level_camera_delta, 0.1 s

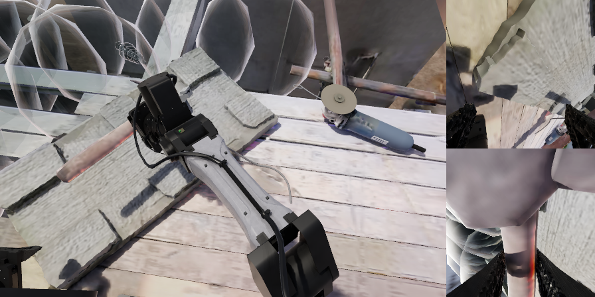R -189 595 362, -63 62 47, 42 78 -48, 33. L -380 674 55, 22 85 48, -1 -49 87, 93. Camera 796, 0 90 44, 100 0 0

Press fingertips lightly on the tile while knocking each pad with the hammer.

R578533433471504473467 L508489500500500500501
